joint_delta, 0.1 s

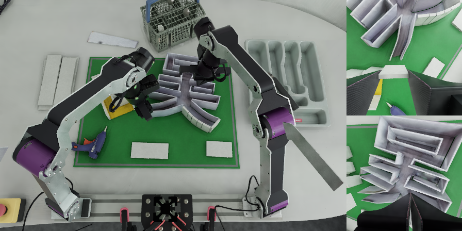R joints 21 127 109 -68 -11 17, 400 -105 115, -2 18 -98, 8 -98 -18, 0. L joints -31 109 83 -58 4 29, 322 86 119, 7 -12 -99, -86 -51 0, 43. Camera 0 -6 861, 35 -2 -94, -1 -100 1

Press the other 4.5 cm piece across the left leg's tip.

R495536554475530492500 L500500501499500500457
